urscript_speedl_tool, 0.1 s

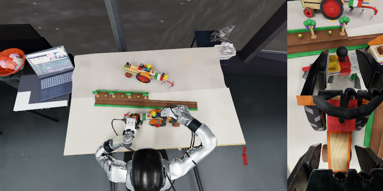R 152 915 215, -22 98 3, 7 -1 100, 53. L -66 886 218, 22 40 89, 97 -2 -23, 40. Camera 1031, -2 93 37, 100 2 0

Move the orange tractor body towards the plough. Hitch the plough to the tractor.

speedl(in_tool([0.004, -0.004, 0.038, 0.00, 0.00, 0.00]), a=5) # right
rq_move(90) # right
speedl(in_tool([0.000, -0.003, 0.021, -0.03, 0.07, -0.01]), a=5) # left
rq_move(135) # left
